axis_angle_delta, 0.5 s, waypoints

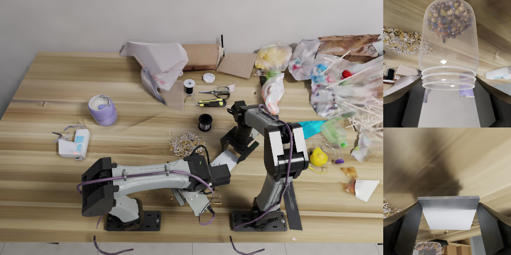R 265 -154 40, -9 1 -100, -71 -70 6, 77. L 134 66 145, 29 18 -94, -55 83 -1, 66. Camera -165 36 926, 54 -2 -84, 0 -100 2

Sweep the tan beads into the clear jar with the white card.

right position: -3.4 4.2 1.5; rotation: 0.11 -0.40 0.91 7.7; gripper: 6.0
left position: -7.5 -1.4 0.3; rotation: 0.02 0.18 -0.98 6.0; gripper: 5.0
